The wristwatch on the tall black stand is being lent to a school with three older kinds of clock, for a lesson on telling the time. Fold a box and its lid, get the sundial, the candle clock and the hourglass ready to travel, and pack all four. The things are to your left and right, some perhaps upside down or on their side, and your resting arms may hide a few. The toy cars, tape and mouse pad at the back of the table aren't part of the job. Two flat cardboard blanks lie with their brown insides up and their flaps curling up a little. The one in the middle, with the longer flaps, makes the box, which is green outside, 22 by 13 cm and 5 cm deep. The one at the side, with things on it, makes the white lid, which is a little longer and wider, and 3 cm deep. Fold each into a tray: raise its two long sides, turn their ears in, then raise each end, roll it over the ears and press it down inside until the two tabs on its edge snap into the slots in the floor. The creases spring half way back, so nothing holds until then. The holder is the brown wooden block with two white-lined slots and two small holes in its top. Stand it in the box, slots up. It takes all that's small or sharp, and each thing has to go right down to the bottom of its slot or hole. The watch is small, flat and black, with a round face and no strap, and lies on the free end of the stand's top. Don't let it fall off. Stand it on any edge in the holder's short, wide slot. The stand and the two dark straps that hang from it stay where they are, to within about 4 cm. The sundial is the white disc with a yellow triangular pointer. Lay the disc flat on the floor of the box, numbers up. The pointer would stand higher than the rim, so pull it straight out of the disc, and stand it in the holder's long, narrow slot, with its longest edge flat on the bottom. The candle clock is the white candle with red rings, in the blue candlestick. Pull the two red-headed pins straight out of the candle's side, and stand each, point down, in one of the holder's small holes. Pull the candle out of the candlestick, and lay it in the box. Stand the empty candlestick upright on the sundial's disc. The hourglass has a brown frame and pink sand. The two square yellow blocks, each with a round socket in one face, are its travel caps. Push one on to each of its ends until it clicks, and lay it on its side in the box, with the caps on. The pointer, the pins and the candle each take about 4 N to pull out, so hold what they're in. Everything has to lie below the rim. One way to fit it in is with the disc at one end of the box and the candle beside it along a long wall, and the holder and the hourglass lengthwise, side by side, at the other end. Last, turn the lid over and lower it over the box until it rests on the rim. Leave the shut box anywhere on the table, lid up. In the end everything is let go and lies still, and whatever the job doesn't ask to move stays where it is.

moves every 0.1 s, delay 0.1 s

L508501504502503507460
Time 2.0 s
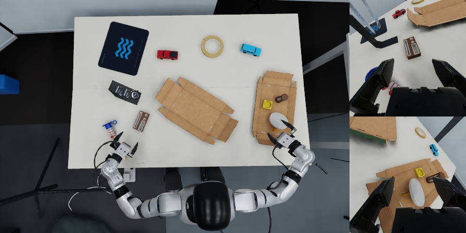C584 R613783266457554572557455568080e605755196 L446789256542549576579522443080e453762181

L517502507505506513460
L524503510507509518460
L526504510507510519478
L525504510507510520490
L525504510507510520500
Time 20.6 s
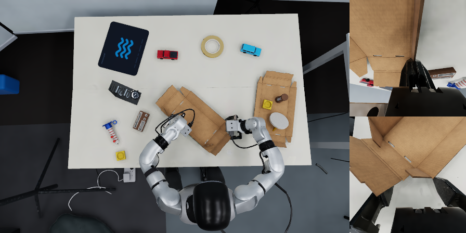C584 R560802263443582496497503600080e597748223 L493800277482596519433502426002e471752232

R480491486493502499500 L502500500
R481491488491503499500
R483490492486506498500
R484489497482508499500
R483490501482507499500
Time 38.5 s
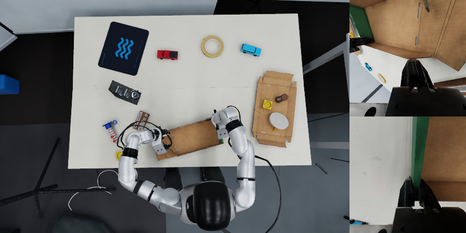C584 R549805274501600499404501472009e562737243 L489793262548587512416550476000e452741218

L493520510e509516509
L499519504
L500513500503500500500
L505504493503500499500
L508496489504501499500
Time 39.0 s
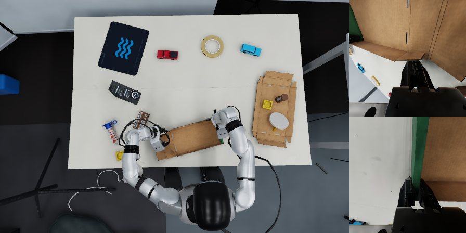C584 R549805274501600499404501472009e562737243 L486803263547588510416548474000e454747220

L514491489504501499500
L520489491504501498500
L523489492504501498500
L522489492503501498500
L513475495503501498500
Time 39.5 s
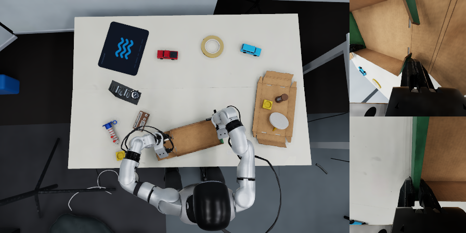C584 R549805274501600498404501472009e562737243 L491803255547588511416548475000e450746213

L503460497503500498500
L488464492503500497500
L480474486504501495500
L480484486503502495500
L478487486504503496500
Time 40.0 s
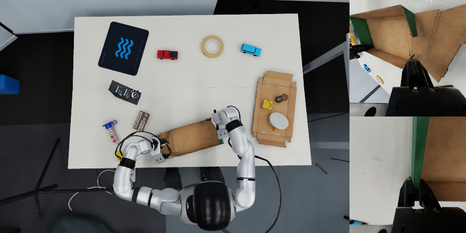C584 R549805274501600498404501472009e562737243 L487793250549587512418550473000e447739207

L474489486504502495500
L471492486504501497500
L474502489505501494500
L475513491506501492500
L476516493505501494500
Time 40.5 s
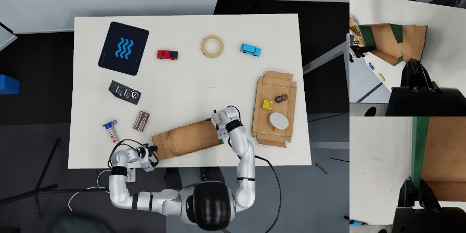C584 R549805274501600498404501472009e562737243 L476793242557581513422558475000e445733200

L485521501505501495500
L492527507505501495500
L502529509503500496500
L506525508502500499500e504528504
L519513511e503520502
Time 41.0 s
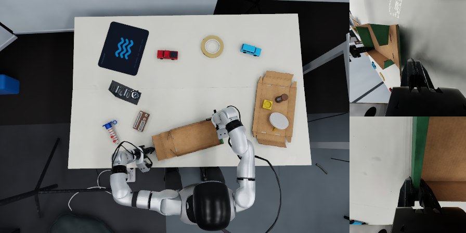C584 R549805274501600498404501472009e562737243 L474805241565574515429567478000e446742201

L526504513
L528499512
L528497509
L522493506
L519489505500500502500
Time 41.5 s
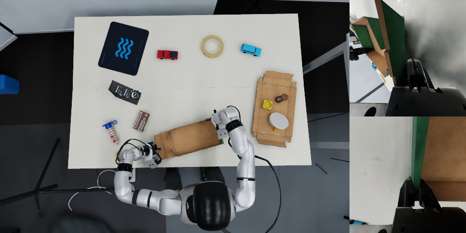C584 R549805274501600499404501472009e562737243 L484807245564575517428566479000e447747202

L518484505500500502500
L517480507501500503500
L515480508501500503500
L515480507501501503500
L517479507501501503500
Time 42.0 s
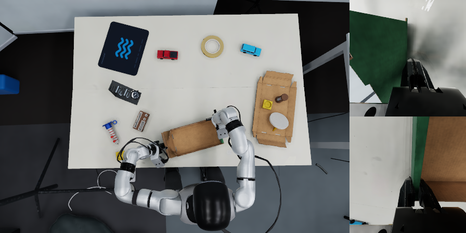C584 R549805274501600499404501472009e562737243 L490803246559580515424560477000e447746203

L517479507501501503500
L516479506500500503500
L514479505500500503500
L513477505500500503500
L512476505500501503500
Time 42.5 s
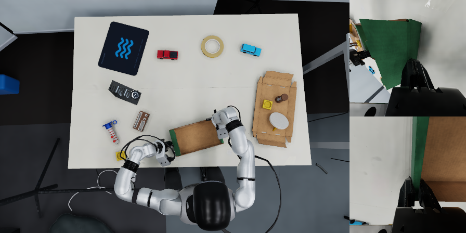C584 R549805274501600499404501472009e562737243 L495796248552584513419554476000e447744205

L509482504
L506489502
L503494501
L503495502
L503495502
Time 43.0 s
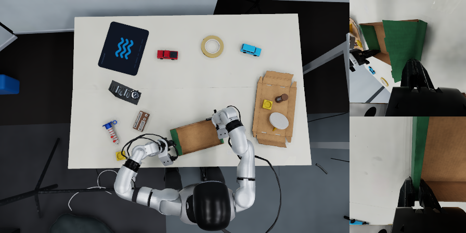C584 R550805274502600499404501472009e562737243 L497792248550586512418551476000e447743207

L502495502
L502495502
L502496503
L501497502
hold
hold
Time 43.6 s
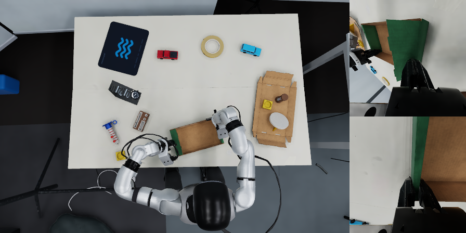C584 R549805274502600499404501472009e562737243 L497791249551585513418552477000e447742207

hold
L497504499500500502540
L494507498499500504540
L499510500499500506531
L504511501498499507511
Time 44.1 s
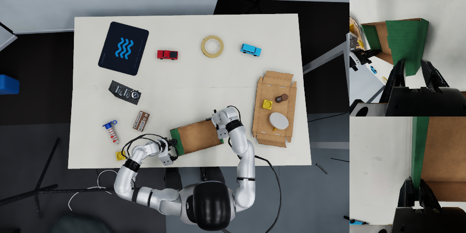C584 R549805274502600499404501472009e562737243 L497791249550586513417551477036e447743207

L505508501499499505500
L504508501498499508500
L502509500497500512500
L503510500496500513500
L501509498496499510500
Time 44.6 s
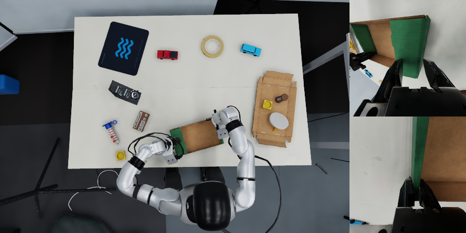C584 R549805274502600499404501472009e562737243 L499794250540591512412541477042e450746211

L500508498495499514500
L500508498494500519500
L500508498493500522500
L498509498492499523500
L497507497495499516500
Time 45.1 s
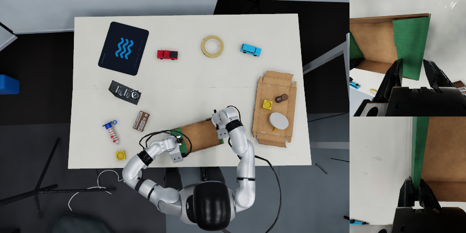C584 R549805274502600499404501472009e562737243 L500796250517598506405518475042e454749219

L497505498497499508500
L497504498499499503500
L498502499
L498502500
L498502499
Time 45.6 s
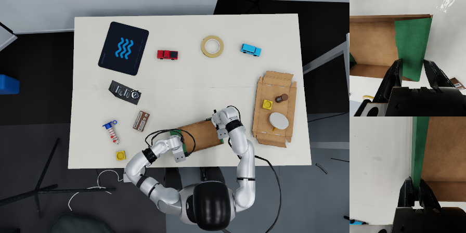C584 R549805274502600499404501472009e562737243 L500797250508600503404509473042e457750222

L499502500
hold
hold
L500505500499500504478
L500510500498500507478
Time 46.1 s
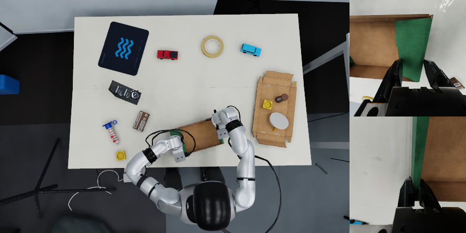C584 R549805274502600499404501472009e562737243 L500798249506600502404506474038e457750222

L501512501498500505488
L503511501e502494506
L503509500e500490504
L502509499
L502509498
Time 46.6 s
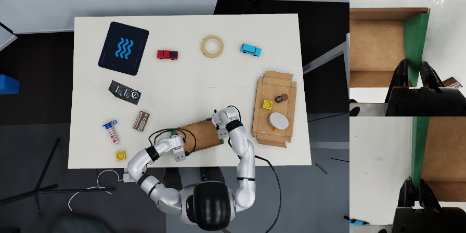C584 R550805274502600499404502472009e562737243 L498802250498600501404499474022e459749224

L501509499
L500507500
L501504500e500495502
Le500494503
hold
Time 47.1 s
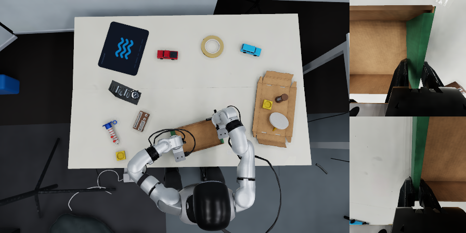C584 R550805274502600499404501472009e562737243 L498805249499600500403500474022e459749224

hold
hold
L501499500500500500479
L501499500500500500479
L504499501501500499489
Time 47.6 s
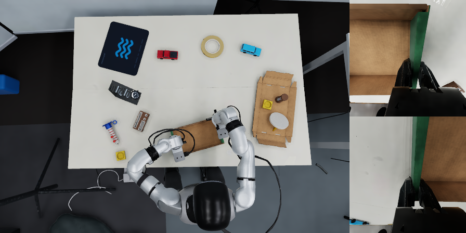C584 R550805274502600499404502472009e562737243 L497805249498600500404498473010e458748224

L505499501501500498492
L505499501501500498492
L504499502501500498492
L504499502
L504499502
L504499502
L504499502
L504499502
L504499502
L504499502
L504499502
L504499502
R499500500500500501514 L504499502501500498540
R499500500500500501510 L504499502501500498540
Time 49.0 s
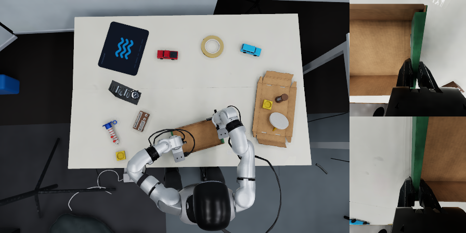C584 R550805274502600499404502472010e562737243 L497805249499600500404499473013e458748224

R500500500500500500507 L500499500500501500540
R505500501 L496499500500500502538
R505500502 L496500500500500502524
R504500501 L497500500500500502510
R504500501 L498500501
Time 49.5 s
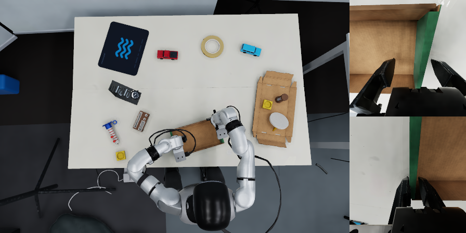C584 R548805274500600499404500472019e562736243 L499805249500600501404501473075e459748225

R503500500
hold
R501488500 L499483500
R501476500 L499465500
R497463498 L498459499499494497500
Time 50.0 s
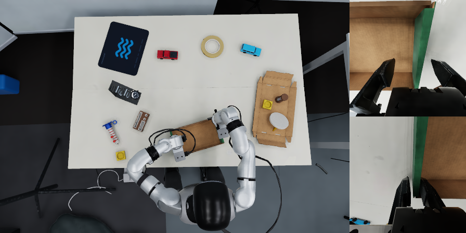C584 R550803275502600500404502473019e563735243 L498801250499600502404499474076e458746224

R495457497 L495465500499489495500
R495471496 L492481502498483493500e490481491
R495488496 L491492505499480493500e491485490
R497499497 L489501505498478492500
R498499499 L488505504498478492500
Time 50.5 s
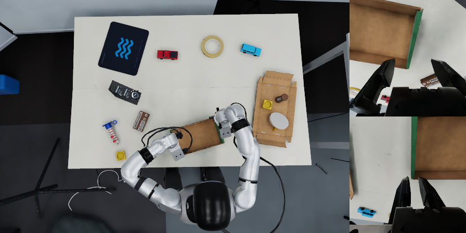C584 R550791274502600499404501473019e565728243 L494790251505600502411505455076e454738222

R498499499 L487504506499478493500
R498499499 L487502508500477493500
R497500499 L487501509500477493500
R498500500 L486501509500477493500
L486501509500477492500
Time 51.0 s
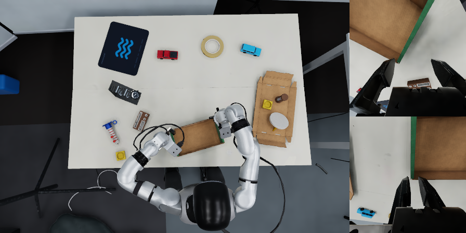C584 R550791274501600499404501473019e565728243 L488792253514599503431512428076e451737216

L486502509500477492500
L486501509500477493500
L485501509500477493500
L484501509500476493500
L484501509499476493500
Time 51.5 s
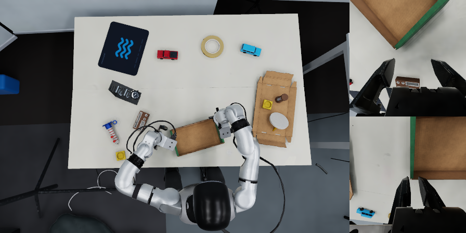C584 R549791274501600499404501472019e565728243 L483793256522597508460517410076e449737212

L485501510500476493500
Re497495500 L484501509500476493500
Re496495500 L483501509500476494500
L483501509500477494500
R499501498 L482501509500477494500
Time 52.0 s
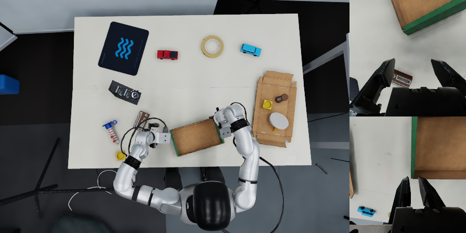C584 R550791274502600499404502472019e564727243 L477794259528595516494518402076e448736210

L481501509500476493500
L482500510500476493500
R502500501 L482501509500476494500
L481501509500476494500
L481501508500476494500
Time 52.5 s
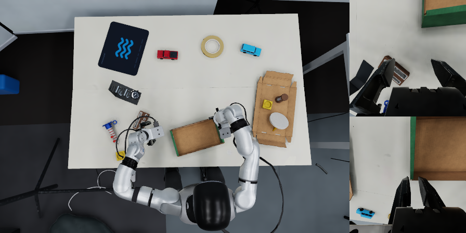C584 R549791274501600498404501472019e565727243 L471795263531592524528516405076e447737208

L480500509500476494500
L481500509500476494500
L480501509500476494500
L482501508499476494500
L482501508499476493500
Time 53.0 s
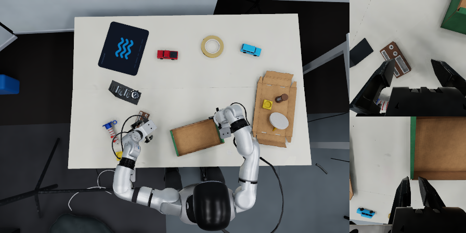C584 R549791274501600499404501472019e565727243 L464796266529589534559511420076e447737208

L482501508500476493500e500509499
L487501505500484496500e500508499
L487499506500486497500
L487497507501486497500
Re495497500 L487500506500485496500
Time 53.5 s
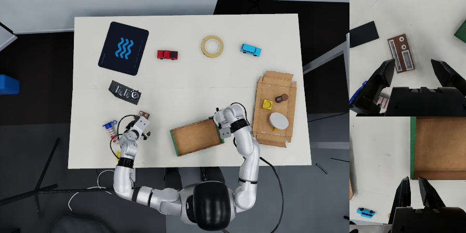C584 R549791274501600499404501472019e565727243 L459797269526588540579504439076e447740208

Re495496500 L491499504500490498500
L491500503500490498500
R498502498 L490499503501489498500
R498501499 L489500504500488497500
L489501503500488497500
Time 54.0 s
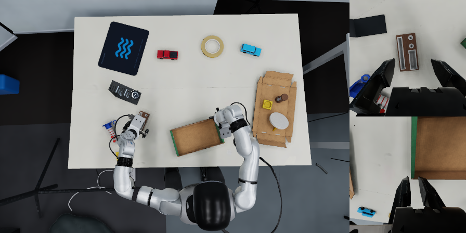C584 R550791274502600499404501472019e564725243 L456797271523587544588501452076e448741208

L492500502500492498500
L495499501500496499500
L496500500
L496500500
L497500500
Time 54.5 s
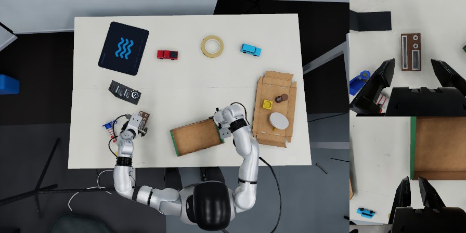C584 R549791274501600499404501472019e564726243 L455798271522586545591498459076e448742209

L497500500
L498500500
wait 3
L500507504500499501500
L502514506501498501500
L501515506
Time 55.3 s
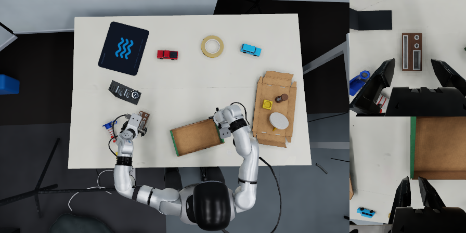C584 R549791274501600499404501472019e563725243 L455799272522586546592498460076e448743209

L501512506
L500511505
L501509505
L501506504
L501506504
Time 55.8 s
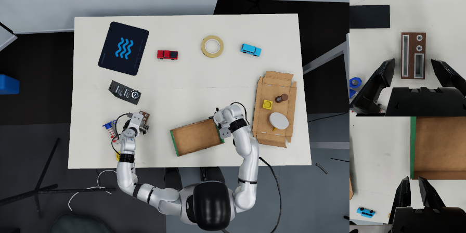C584 R549791274501600499404501472019e563725243 L455804274520586546592499461076e450747212

L501507504
L502507504
L502506504
L502504503
L501502501
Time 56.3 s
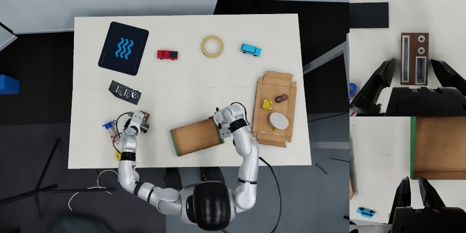C584 R549791274501600499404501472019e563725243 L455807276520586547592499462076e451748213

hold
L502501500
L502501500
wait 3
L501501499499500499460
L501500499499500499460
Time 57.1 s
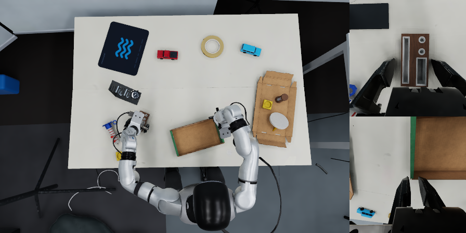C584 R549791274501600499404501472019e563725243 L456807276520586547592500461069e451749214

L500501499499499500460
L500501499500500500460
L500501499500500500460
L500501499500500500460
L501488499
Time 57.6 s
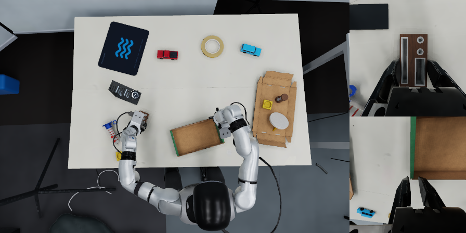C584 R549791274501600499404501472019e563725243 L456807276520586547592499461050e451748213

L501476499
L514465497502506501490
L527458497505512502490
L537465493505516502490
L541473492505517502490
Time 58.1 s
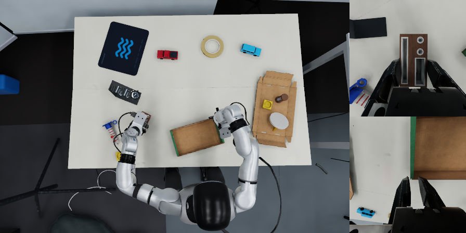C584 R549791274501600499404501472019e563725243 L461797273522587545589502454050e449743211

L533480495506514502490
L532482495506515503490
L534482494506516503490
L529485495505513503490
L530487494506514503490
